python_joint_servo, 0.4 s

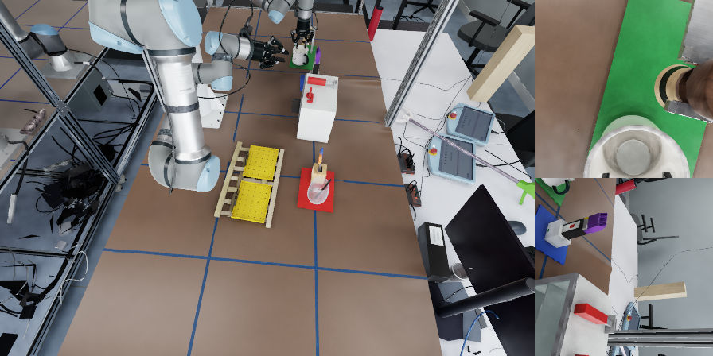R joints 11 -68 128 -57 45 -44, 419 -71 380, 83 42 -37, 40 2 92, 33. L joints -57 -100 -98 -102 -127 218, 516 489 110, 0 0 -100, 99 15 0, 48. Camera 422 -1125 1014, -3 57 -82, 100 8 1
right.servo_j([0.198, -1.191, 2.226, -0.988, 0.794, -0.767])
right.gripper.move(0.033)
left.servo_j([-1.003, -1.751, -1.719, -1.775, -2.211, 3.805])
left.gripper.move(0.048)

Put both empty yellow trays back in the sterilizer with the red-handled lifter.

right.servo_j([0.280, -0.938, 2.056, -1.431, 0.850, 0.192])
left.servo_j([-1.040, -1.750, -1.780, -1.691, -2.230, 3.844])
